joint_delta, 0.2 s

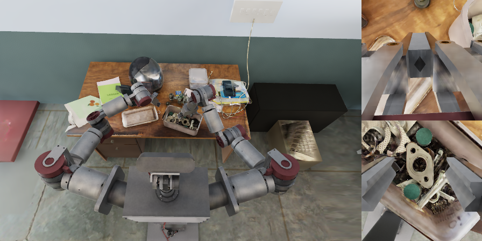R joints 165 -104 -89 -47 -3 105 8, 488 -80 114, 25 9 -96, 34 -94 0, 54. L joints 11 90 -25 -47 -56 77 -27, 579 111 111, 33 -20 -92, -54 -84 -1, 0. Camera -179 -34 1234, 50 -1 -87, 1 -100 2

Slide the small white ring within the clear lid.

R500500500500500500500501 L515488494527468455627500
